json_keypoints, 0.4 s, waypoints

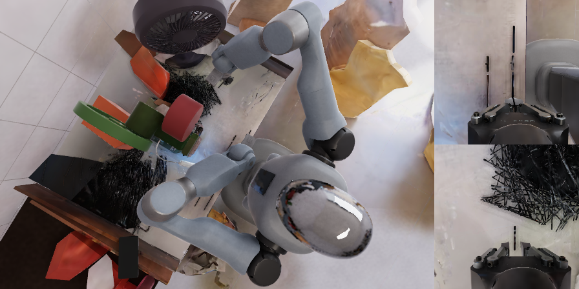R 421 -311 21, 0 0 -100, 99 -16 0, 20. L 192 -47 24, 0 -3 -100, -100 0 0, 3. Camera 272 3 1272, 2 -4 -100, -86 -51 0
{"right": {"points": [421.3, -311.7, 141.2, 401.8, -308.0, 21.2, 441.0, -314.5, 21.2]}, "left": {"points": [192.9, -43.8, 143.5, 180.9, -47.4, 23.6, 203.9, -47.4, 23.5]}}

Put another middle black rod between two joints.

{"right": {"points": [420.9, -311.3, 130.7, 402.9, -307.8, 10.7, 439.4, -313.8, 10.7]}, "left": {"points": [192.2, -42.7, 134.6, 181.8, -46.6, 14.7, 201.8, -46.4, 14.6]}}
